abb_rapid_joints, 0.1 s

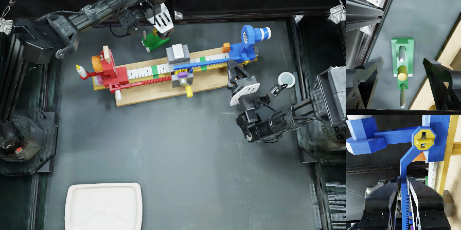R joints 4 22 52 -97 90 -99, 191 -166 131, 98 21 0, -1 8 -100, 9. L joints 40 44 -35 0 79 -170, 353 41 68, 1 -1 -100, -88 -47 0, 62. Camera -171 13 885, 27 -1 -96, -3 -100 0
T_ROB_R: MoveAbsJ [4.2,22.2,51.7,-96.6,89.6,-99.4], vmax, fine, tool0;
T_ROB_R: g_MoveTo 8.5;
T_ROB_L: MoveAbsJ [40.5,43.7,-34.7,0.3,78.7,-169.7], vmax, fine, tool0;
T_ROB_L: g_MoveTo 62.4;

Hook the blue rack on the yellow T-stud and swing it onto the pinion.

T_ROB_R: MoveAbsJ [3.9,22.1,51.7,-96.8,88.8,-102.4], vmax, fine, tool0;
T_ROB_R: g_MoveTo 0.0;
T_ROB_L: g_MoveTo 62.9;
